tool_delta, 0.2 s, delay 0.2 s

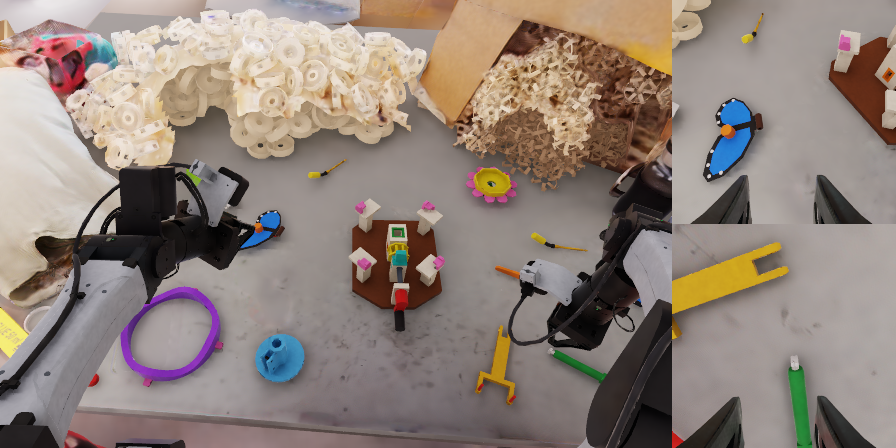R 353 665 314, -9 100 4, 63 2 77, 37. L -152 559 443, 43 60 67, 84 0 -54, 34. Camera 752, 0 78 62, 100 0 0

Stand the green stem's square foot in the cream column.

R491504502499478495501 L468515461477522514501
